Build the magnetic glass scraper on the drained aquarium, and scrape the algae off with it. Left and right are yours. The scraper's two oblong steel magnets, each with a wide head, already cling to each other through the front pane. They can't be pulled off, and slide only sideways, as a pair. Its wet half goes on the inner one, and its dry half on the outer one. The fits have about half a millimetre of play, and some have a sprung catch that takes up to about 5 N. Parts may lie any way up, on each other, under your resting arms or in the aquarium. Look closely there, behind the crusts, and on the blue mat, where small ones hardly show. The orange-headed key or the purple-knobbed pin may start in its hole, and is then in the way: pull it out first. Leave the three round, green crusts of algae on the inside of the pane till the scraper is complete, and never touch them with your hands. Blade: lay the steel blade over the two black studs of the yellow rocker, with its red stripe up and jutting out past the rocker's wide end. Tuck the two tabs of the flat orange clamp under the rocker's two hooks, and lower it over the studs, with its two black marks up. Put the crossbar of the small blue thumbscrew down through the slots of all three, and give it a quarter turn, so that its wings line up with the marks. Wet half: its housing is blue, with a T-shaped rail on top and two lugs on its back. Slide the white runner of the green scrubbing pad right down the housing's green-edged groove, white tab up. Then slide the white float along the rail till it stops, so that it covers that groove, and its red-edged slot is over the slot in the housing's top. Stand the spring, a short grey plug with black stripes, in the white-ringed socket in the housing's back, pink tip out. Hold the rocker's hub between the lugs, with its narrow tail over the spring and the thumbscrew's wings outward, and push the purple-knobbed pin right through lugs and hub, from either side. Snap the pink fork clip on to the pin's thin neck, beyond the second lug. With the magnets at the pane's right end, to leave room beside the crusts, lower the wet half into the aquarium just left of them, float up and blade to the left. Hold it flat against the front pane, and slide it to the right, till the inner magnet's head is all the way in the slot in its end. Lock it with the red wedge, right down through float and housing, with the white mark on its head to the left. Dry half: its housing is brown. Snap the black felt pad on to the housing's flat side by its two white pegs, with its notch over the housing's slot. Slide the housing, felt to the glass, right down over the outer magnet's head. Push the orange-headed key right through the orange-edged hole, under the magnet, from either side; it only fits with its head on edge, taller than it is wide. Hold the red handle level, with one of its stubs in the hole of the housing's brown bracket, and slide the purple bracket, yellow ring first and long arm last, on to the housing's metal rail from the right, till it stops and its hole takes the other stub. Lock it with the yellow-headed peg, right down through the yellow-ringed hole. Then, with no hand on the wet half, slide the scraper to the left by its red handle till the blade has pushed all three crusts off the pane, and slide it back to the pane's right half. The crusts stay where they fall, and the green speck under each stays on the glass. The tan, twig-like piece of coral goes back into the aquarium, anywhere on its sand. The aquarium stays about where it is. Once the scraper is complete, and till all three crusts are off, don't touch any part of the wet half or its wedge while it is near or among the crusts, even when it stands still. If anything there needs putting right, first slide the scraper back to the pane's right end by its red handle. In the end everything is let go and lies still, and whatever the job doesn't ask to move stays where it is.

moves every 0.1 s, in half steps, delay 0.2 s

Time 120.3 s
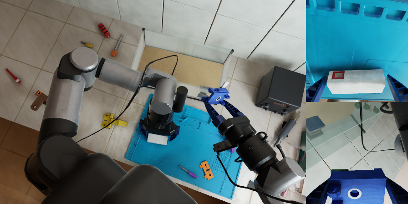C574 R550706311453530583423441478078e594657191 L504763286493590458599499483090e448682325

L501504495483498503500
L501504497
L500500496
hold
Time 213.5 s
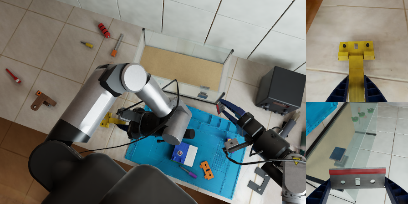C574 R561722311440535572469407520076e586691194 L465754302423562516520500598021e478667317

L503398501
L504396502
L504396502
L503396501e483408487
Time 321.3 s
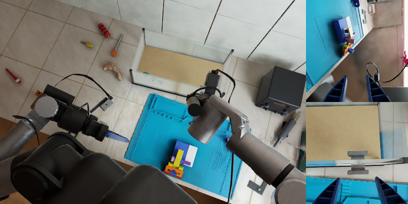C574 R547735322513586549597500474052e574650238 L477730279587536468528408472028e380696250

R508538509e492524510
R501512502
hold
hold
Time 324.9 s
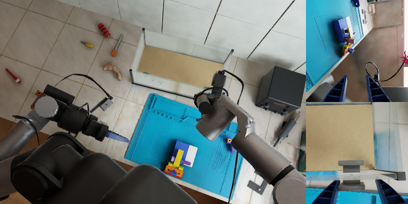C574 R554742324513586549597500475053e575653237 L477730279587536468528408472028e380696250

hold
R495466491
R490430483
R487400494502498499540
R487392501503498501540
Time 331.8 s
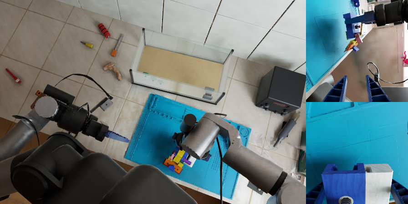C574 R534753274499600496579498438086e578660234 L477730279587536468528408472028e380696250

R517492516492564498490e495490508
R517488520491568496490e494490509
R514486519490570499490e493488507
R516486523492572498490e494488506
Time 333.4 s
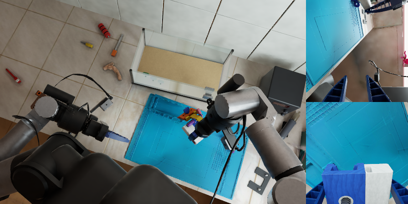C574 R542741290478597486420474446086e574653238 L477730279587536468528408472028e380696250

R500496504e498500501
hold
hold
hold
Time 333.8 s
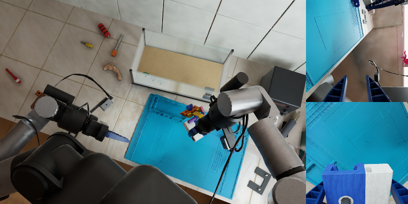C574 R543740291477597487417474451086e574652238 L477730279587536468528408472028e380696250

hold
L500500500502502499510
L500500500502502499510
L500498500500500500506
hold
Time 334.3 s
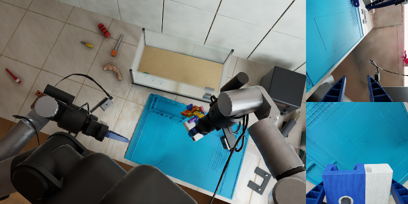C574 R543740291477597487417474451086e574652238 L477730280587536467527408471037e380696250

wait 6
Le500500500
L503500501496498500500e499500503
L507498500493498500500e500502504
L512496500489496502500e502504508
L514496503487494501500e502506511
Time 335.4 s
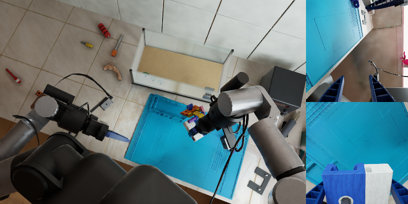C574 R543740292477597487417474451086e574652238 L478730280588535468528407474038e380696250

L515494502484494500500e501506513
L521494504477494500500e503508517
L524492504475494501500e504510518
L524492504473492502500e504510518
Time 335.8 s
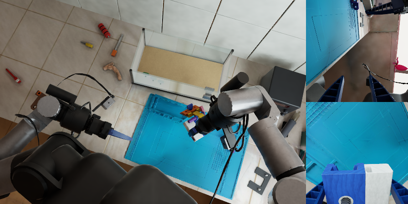C574 R543740292477597487417474451086e574652238 L481729281589532468530405489038e380697252

L526490505471490502500e504508518
L528490504466490502500e504510521
L528490504464492503500e506512525
L531490505463492504500e507512526
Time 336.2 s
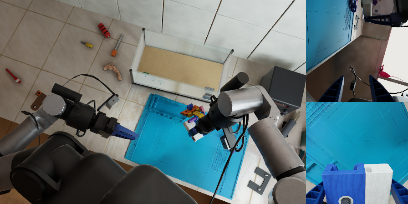C574 R543740292477597487417474451086e574652238 L487726282591526468532406513038e381699256

L532490506458492504500e508512528
L531490505456492506500e508510528
L534490505455492507500e508510528
L533490503453492508500e509510530
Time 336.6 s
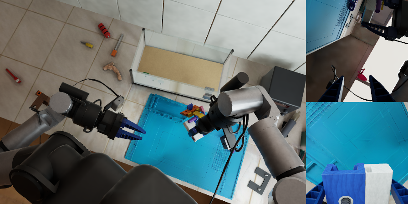C574 R543740292477597487417474451086e574652238 L493724283592520467533416544038e382702261

L533492503451492509500e509508530
L533492503450492510500e510508531
L533494503448494511500e511508533
L533496503449496512500e514508534
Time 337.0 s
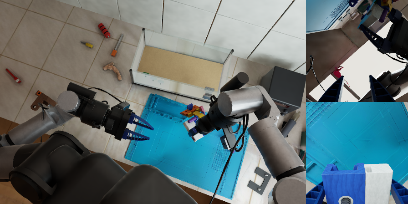C574 R543740292477597487417474451086e574652238 L500722285594514468534441573038e384703267

L533496503447496513500e514508534
L533496503447494513500e513506532
L532500502447494513500e513504532
L532502502446496515500e513504532
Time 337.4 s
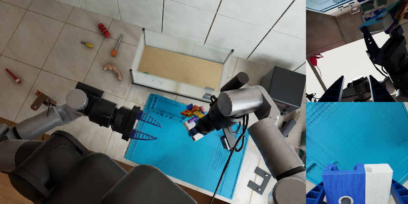C574 R543740292477597487417474451086e574652238 L507721286594510468534479592038e387705274

L530504503445496517500e514504534
L528504504447496516500e513502532
L527506502448496518500e514500531
L527510502448496518500e514500531
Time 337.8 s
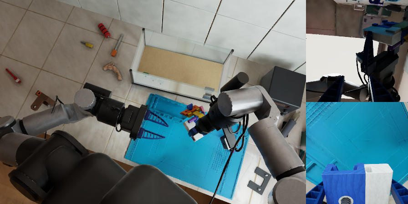C574 R543740292477597487417474451086e574652238 L513721287594507468530522593038e389705280

L524510502449496517500e514500531
L523512503449496520500e513498529
L521514504451496520500e513498529
L521514504453496519500e515498528
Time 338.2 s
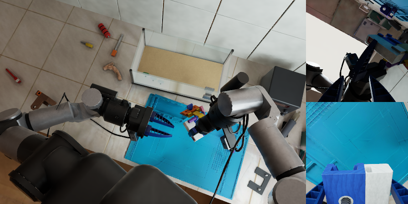C574 R543740292477597487417474451086e574652238 L518723288595508469520561576038e392705286

L519516505455496518500e514496527
L518516506457494517500e514496527
L516516507458494519500e512494523
L515518505459494518500e512494523
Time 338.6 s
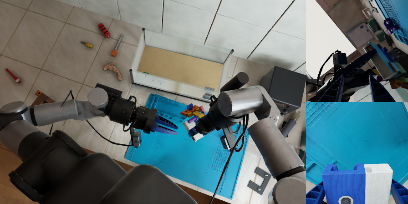C574 R543740292477597487417474451086e574652238 L522726289595510470507586550038e394704291

L514518508464494515500e512494523
L512518504464494515500e511494519
L511518507467494515500e510494517
L509516506472494515500e510494517
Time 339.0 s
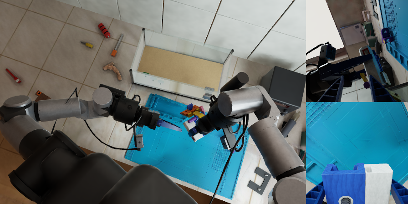C574 R543740292477597487417474451086e574652238 L525729291595513471494597523038e396703295

L507516507473494514500e508494516
L506516506477496512500e508496514
L506514506478496511500e507496512
L506512506482496509500e506496510
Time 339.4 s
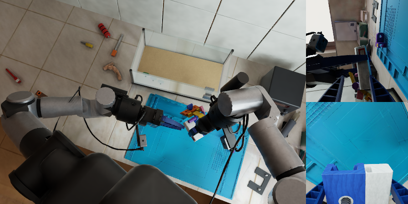C574 R543740292477597487417474451086e574652238 L526732293595516472483599501038e398702298

L503510505485496507500e505496509
L502510503489496505500e502496508
L501508502493498504500e503496505
L500506500e502498503
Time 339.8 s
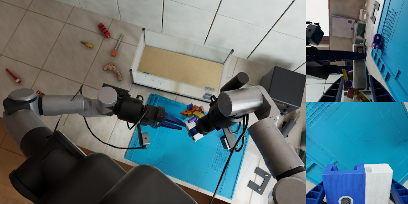C574 R543740292477597487417474451086e574652238 L527733294595517474479597488038e399701300

Le501500502
hold
hold
hold
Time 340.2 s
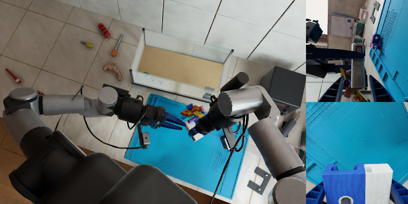C574 R543740292477597487417474451086e574652238 L527734294595518474478597487038e399701300

hold
L503502498
L508504498
L508504498
L509502495498498501500
L505500497
L506498494
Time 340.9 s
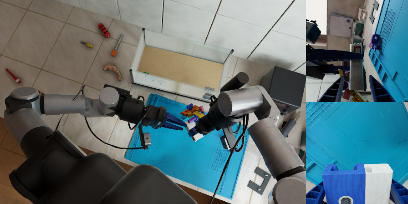C574 R543740292477597487417474451086e574652238 L529735294595519475477596487038e400702301

L508502498
L510502496
L510502496
L505500497
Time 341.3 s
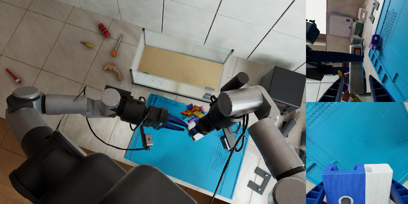C574 R543740292477597487417474451086e574652238 L530735293595519474477596487038e401702301

L506500499
L508500498
L510502496
L511502495
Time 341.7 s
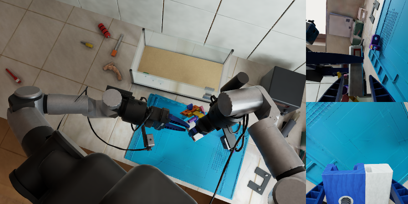C574 R543740292477597487417474451086e574652238 L531735293595519474477596487038e402702302

L508500498
L505500497
L508502498
L510502496
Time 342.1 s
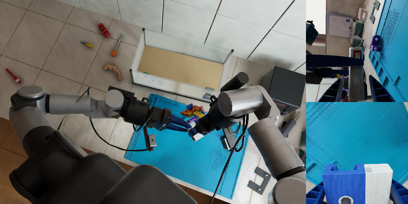C574 R543740292477597487417474451086e574652238 L533736292595519474477596487038e403703303

L510500496
L507500496
L503500498
hold
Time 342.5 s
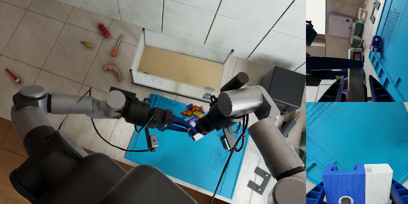C574 R543740292477597487417474451086e574652238 L534736292595519474477596487038e404703303

hold
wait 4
L500500500500500500463
L500500500500500500463
L500500500500500500477
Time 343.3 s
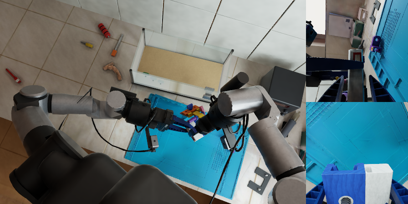C574 R543740292477597487417474451086e574652238 L534736292595519474477596486024e405704303

L500500500500500500479
L500500500500500500479
L500500500500500500479
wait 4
R500500500498500501514
R500500500498500501514
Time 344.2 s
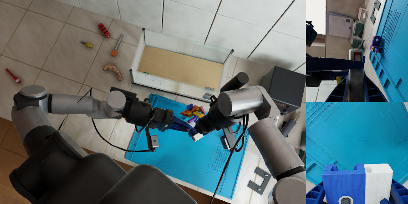C574 R543740292477597487417474451086e574652238 L534736292595519474477596487022e405704303

R500502500500500500512
R498504497
R498504497
R501504497
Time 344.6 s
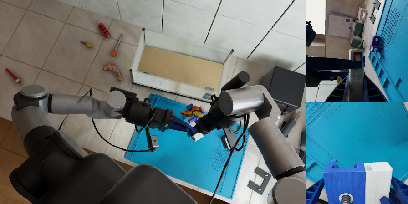C574 R543739292477596487417474451099e574652238 L534736292595519474477596487022e405704303

R501504497
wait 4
R505480501
R510458505
R515442512
R515442512
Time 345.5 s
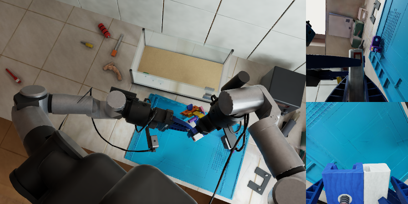C574 R544736292477596486417473451099e574651238 L534736292595519474477596487022e405704303

R510466508
R503488505
hold
hold
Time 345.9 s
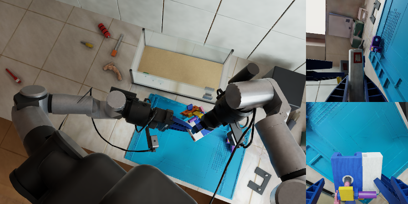C574 R545729293477596487417474451099e573647238 L534736292595519474477596487022e405704303

R500458500
R500418500
R502396508
R503398505
R501440506
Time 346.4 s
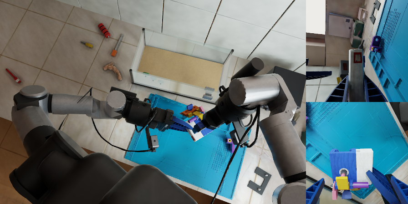C574 R545717292477596486417473451099e573643237 L534736292595519474477596487022e405704303

R500480504
hold
hold
hold
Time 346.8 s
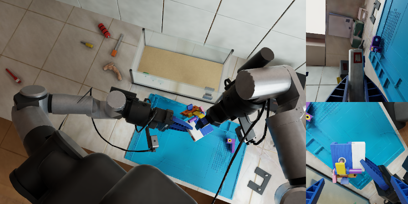C574 R545709293477596487417474451099e572640236 L534736292595519474477596487022e405704303

hold
R494506506501506506500e504508500
R479520520504524526500e522528489
R471534537504550549500e543556474
R484538554505574565500e556580457
R512536570503590573500e561592439
R557534573497602572500e554594427
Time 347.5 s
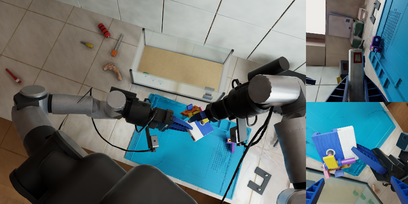C574 R539713301446584504417448478099e578648231 L534736292595519474477596487022e405704303

R602540567493604565500e545588421
R627544547492594556500e532574422
R623548521489576544500e521556435
R586536503492548526500e512534458
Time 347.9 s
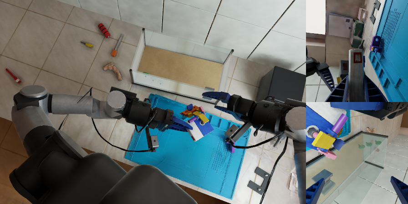C574 R556720316432553551456415529099e588664218 L534736292595519474477596487022e405704303

R537516499496518509500e503514482
R507502500
hold
hold
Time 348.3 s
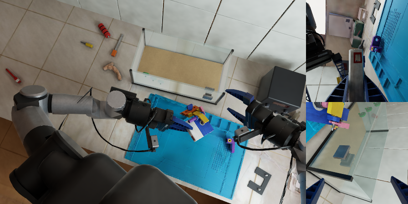C574 R567724317438547562473412540099e590670211 L534736292595519474477596487022e405704303

hold
L500500500503500501490e501498502
L499496503508502498490e500496504
L499494505514506496490e500494504
L499492510520506495490e501494506
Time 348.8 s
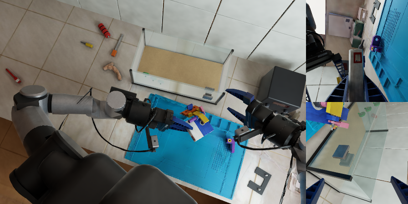C574 R567724317438547562473412540099e590670211 L534735292595519474478597490022e405703303

L499486514529508494490e501490509
L499482514534510491490e500488512
L499476517542512488490e500486512
L498476520545512489490e500486512
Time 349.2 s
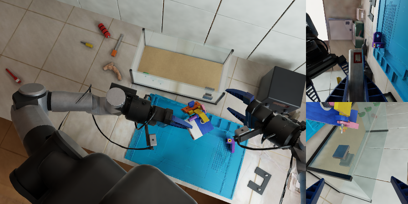C574 R567724317438547562473412540099e590670211 L534733294594519472484598511022e405701305

L497474523550514486490e501484513
L496472521553516484490e502482515
L496470524556516484490e500480516
L496468524561518484490e500478516
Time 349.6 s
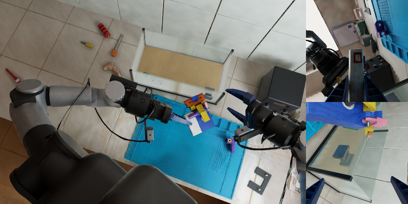C574 R567724317438547562473412540099e590670211 L533728297593520469496588547022e405698307

L494468525565520484490e500478516
L494468525567520483490e499478514
L493466527567520480490e499476514
L491466527568522482490e499474514
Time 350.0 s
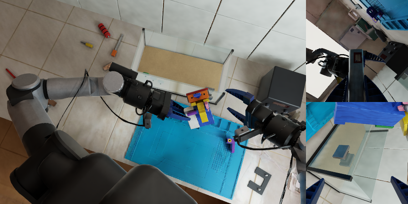C574 R567724317438547562473412540099e590670211 L532721302591524466516556581022e405694310

L491466527568522482490e499474514
L491466527570522481490e499474514
L490468525568522482490e498474513
L490468525567524483490e500474512
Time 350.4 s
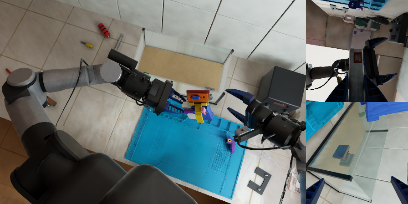C574 R567724317438547562473412540099e590670211 L530715306589529464536505593022e405689313

L490468525565524484490e500474512
L488468526565522484490e499474510
L487468524563522485490e498474508
L487470522559524485490e501474509
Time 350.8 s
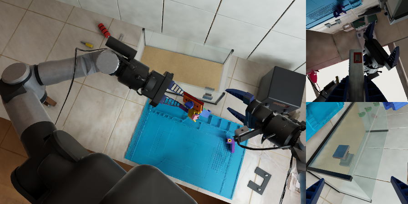C574 R567724317438547562473412540099e590670211 L527709311586536465549456575022e404684315

L487472522555524487490e501476509
L487474522552520489490e500478507
L489474521548518490490e499480505
L490476518543518490490e500482504
